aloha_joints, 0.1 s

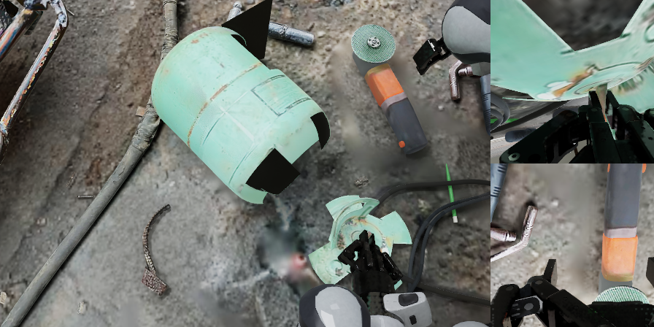R joints -14 11 11 -121 -3 132 -16, 569 -350 169, 0 0 -100, -20 98 0, 88. L joints 33 -64 -117 -152 -2 198 -70, 266 -146 50, 76 -28 -59, 51 82 26, 11. Camera 181 123 945, 31 -6 -95, -18 -98 0
[0.575, -1.118, -2.044, -2.651, -0.029, 3.464, -1.216, 0.13, -0.253, 0.192, 0.188, -2.113, -0.057, 2.308, -0.272, 1.00]

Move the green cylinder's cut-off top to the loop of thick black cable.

[0.575, -1.118, -2.044, -2.651, -0.031, 3.465, -1.216, 0.04, -0.253, 0.192, 0.188, -2.113, -0.057, 2.308, -0.272, 1.00]
